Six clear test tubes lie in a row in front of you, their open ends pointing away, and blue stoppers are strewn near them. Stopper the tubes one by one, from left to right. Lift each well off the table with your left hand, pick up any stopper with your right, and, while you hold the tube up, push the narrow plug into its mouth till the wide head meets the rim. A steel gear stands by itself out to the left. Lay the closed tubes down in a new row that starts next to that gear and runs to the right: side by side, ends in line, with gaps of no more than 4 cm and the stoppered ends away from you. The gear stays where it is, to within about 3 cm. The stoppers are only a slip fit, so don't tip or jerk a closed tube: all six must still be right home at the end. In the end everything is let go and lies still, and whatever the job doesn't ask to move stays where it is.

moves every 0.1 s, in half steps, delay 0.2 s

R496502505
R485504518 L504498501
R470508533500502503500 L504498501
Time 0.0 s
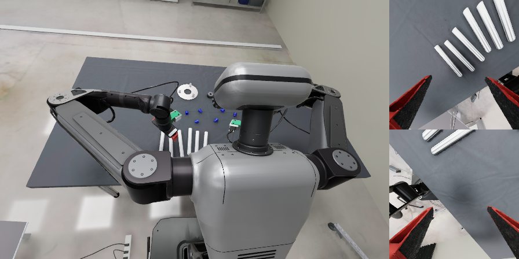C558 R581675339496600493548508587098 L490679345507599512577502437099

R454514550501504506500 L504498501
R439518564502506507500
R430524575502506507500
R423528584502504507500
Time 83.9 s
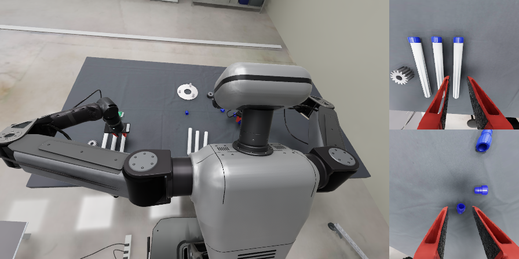C558 R595705395498600502543500590043 L433703348500600503599500510030

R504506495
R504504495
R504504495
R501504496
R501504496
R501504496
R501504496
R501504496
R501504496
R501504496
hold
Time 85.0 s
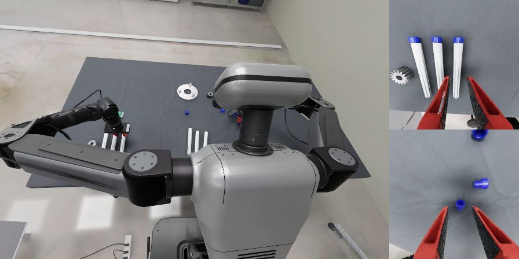C558 R597706395499600500547500588043 L433703348500600503599500510030

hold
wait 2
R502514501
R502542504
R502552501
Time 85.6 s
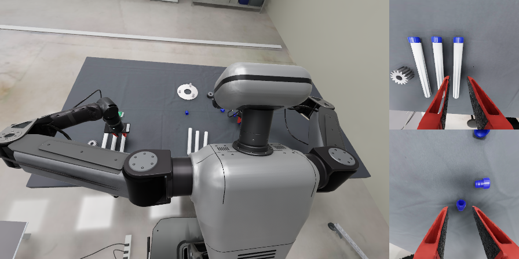C558 R597706394500600500547500588043 L433703348500600503599500510030

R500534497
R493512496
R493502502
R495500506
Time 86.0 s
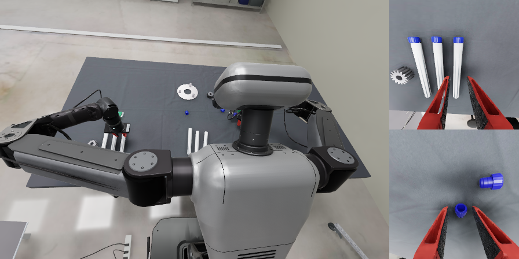C558 R599713394500600498548501587043 L433703348500600503599500510030

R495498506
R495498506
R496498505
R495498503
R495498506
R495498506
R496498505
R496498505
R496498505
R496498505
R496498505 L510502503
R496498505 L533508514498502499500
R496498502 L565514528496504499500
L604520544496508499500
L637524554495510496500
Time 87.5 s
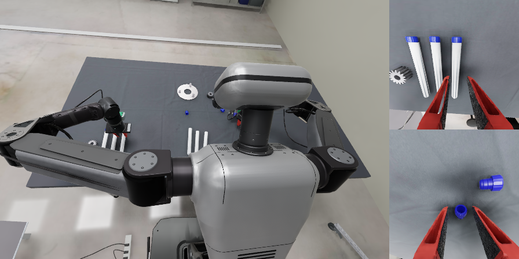C558 R599714394500600499548501588043 L436704349500600501599500511030

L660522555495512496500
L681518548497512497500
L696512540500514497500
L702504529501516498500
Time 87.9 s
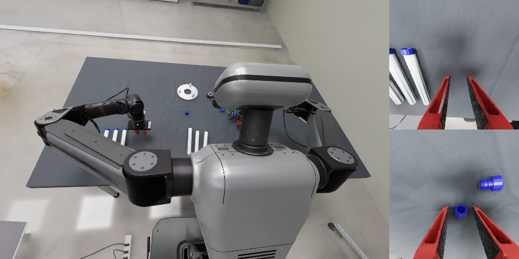C558 R599714394500600499548501588043 L460708357500600497600500508030

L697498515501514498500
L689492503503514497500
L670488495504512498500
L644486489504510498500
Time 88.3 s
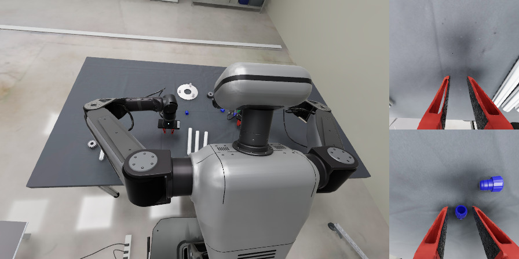C558 R598714394500600499548501588043 L495708362500600496600501503030

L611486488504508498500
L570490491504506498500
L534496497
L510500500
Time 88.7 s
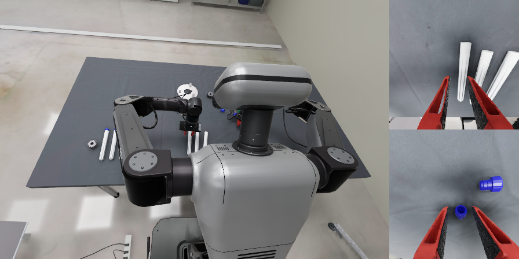C558 R598713394500600499548501588043 L519706360500600498600500498030

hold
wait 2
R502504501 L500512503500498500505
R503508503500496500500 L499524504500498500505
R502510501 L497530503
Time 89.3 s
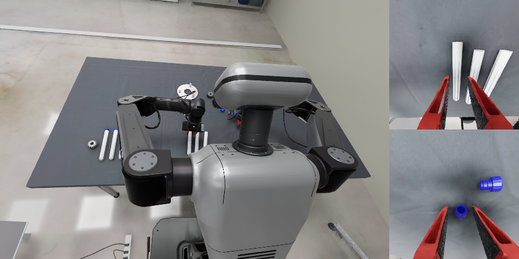C558 R598713395500600499548501588043 L521706360500600500600500497031

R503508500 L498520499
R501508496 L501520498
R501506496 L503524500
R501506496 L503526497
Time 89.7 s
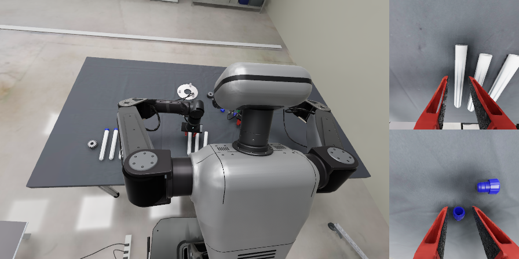C558 R598714396500600500546500589043 L520710361499600500600501498035

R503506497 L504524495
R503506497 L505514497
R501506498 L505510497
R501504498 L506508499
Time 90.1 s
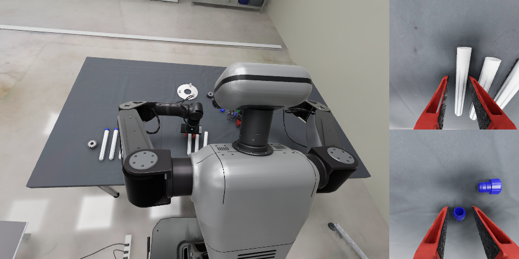C558 R598714395500600500546500589043 L520714361499600500600501499035

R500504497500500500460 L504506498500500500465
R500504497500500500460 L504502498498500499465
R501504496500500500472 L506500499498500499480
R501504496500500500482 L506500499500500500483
